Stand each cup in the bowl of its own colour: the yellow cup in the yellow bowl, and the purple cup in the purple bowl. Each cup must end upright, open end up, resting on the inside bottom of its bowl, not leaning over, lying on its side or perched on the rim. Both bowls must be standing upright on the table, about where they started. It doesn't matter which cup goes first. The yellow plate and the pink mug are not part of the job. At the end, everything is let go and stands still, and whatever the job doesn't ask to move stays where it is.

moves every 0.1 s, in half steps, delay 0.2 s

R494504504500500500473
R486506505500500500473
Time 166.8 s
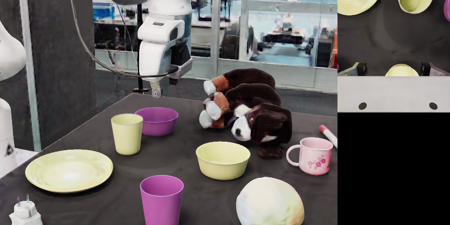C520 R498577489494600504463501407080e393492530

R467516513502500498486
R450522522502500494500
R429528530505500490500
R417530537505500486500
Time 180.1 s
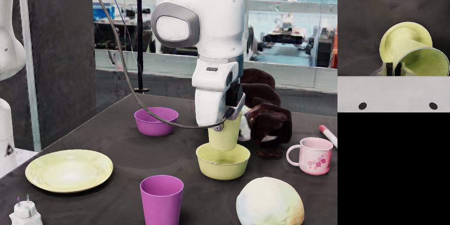C520 R526594476503599510464511407002e421502518

R502500504
R502500504
hold
hold
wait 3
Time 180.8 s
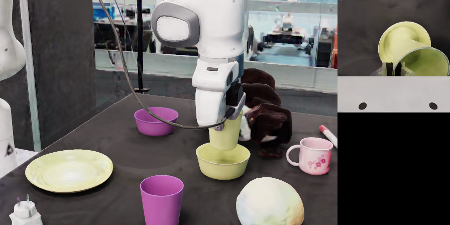C520 R526594476504599511464511407002e421502518

R498512500
R498522500
R498538502
R496552502
R494544504
R494542504
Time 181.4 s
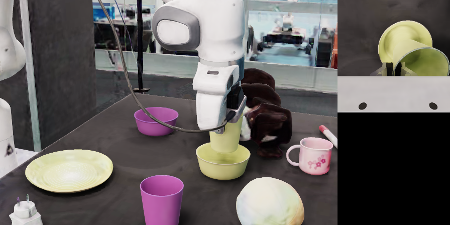C520 R527597476504599511464511407002e422503517

R494536504
R494530504
R494528504
R494526505
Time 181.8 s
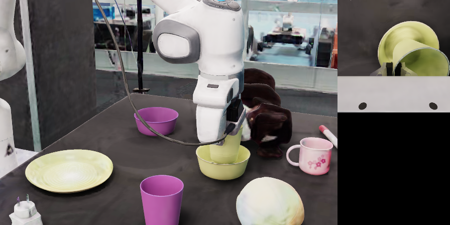C520 R527603476504599511464511407002e425504516

R494524505
R494518505
R494518505
R494518505
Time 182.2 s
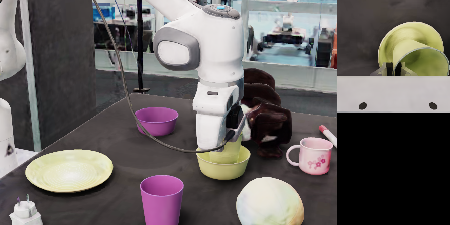C520 R527606476504599511464511407002e426505516

R494518505
R494516505
R494512505
R494508505
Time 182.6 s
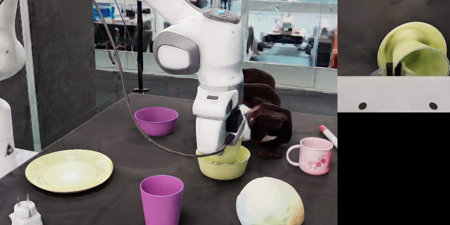C520 R527608476504599511464511407002e426506516

R494506505
R494506505
R494506505
R494506505
R494506505
R494506505
R494506505500502500527
R494506505500502500527
R494504505500500500518
R498498504
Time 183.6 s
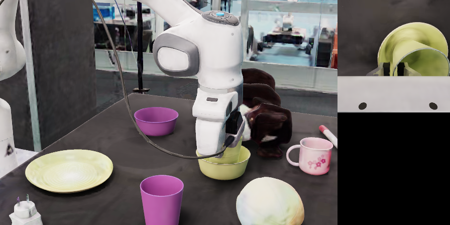C520 R526609476504599511464511407018e427506516

R500496504
R500494502
R500494502
R498486502500500500525
R498476500500500500525
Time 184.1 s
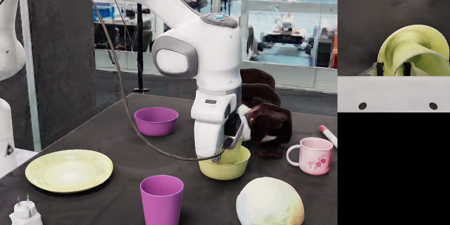C520 R526609476504599511464511407028e427506516

R496448498500500500513
R495422494
R484400479498500502500
R469390461496500504500
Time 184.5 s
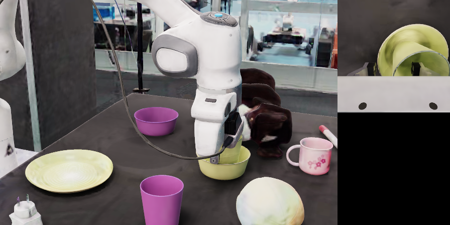C520 R526607476505599510464511407053e425505516

R453406440491500507500
R440428425487500509500
R436448423485500511500
R432468422485500513500
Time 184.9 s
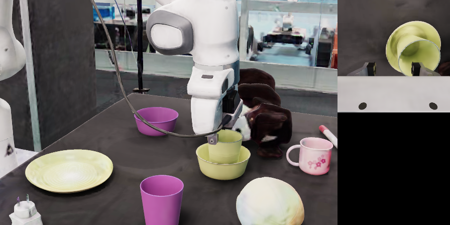C520 R523594469506600508464509407053e420502517

R430478422485498513500
R430484426485498513500
R426488426485498513500
R426492426483498511500
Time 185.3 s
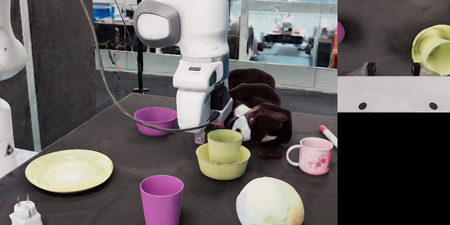C520 R515592457503600501463502407053e417501516

R431492436485498509500
R440498443485498507500
R450500452487498507500
R455502458490498505500
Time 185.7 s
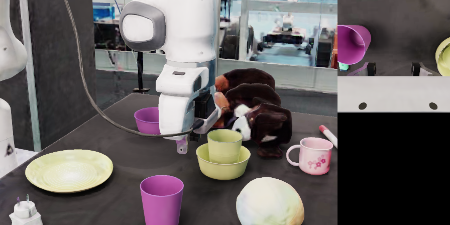C520 R507593447499600496463496407053e416500515

R465502467490500505500
R470504474492500503500
R476506478492498503500
R478506480494498504500
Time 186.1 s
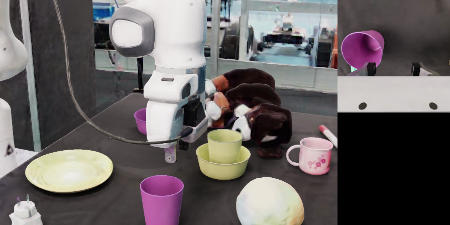C520 R503594443498600493463493407053e415500514

R480506480494498505500
R482506480494498505500
R485508481494498504500
R487512481494498504500
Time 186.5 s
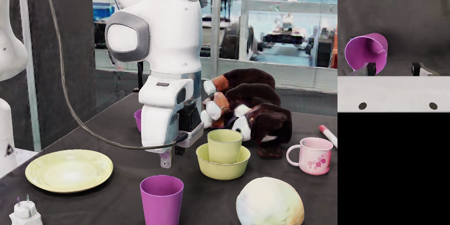C520 R501596442497600493463492407053e415500514

R489508483494498504500
R491504485494500504500
R491500485494500504500
R491498485494500504500
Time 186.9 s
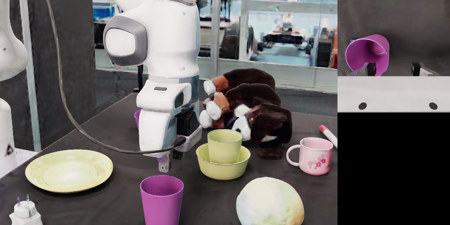C520 R501598441498600492463492407053e415500513

R491496485494500505500
R491496487494500505500
R491496487496500504500
R493496487496500504500
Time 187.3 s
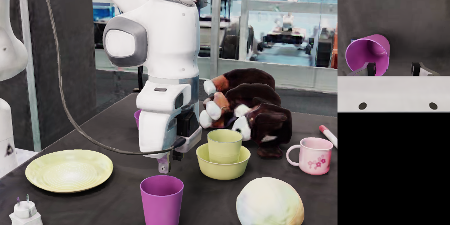C520 R501598441498600492464491407053e415500513

R493496487496500504500
R493496487496500504500
R493496487496500504500
R493496487496500504500
R493496489
R496498494
hold
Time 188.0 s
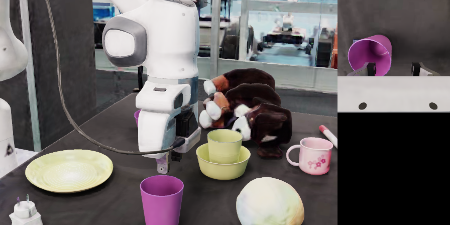C520 R500598439497599490464490407053e415500513

hold
hold
hold
hold
hold
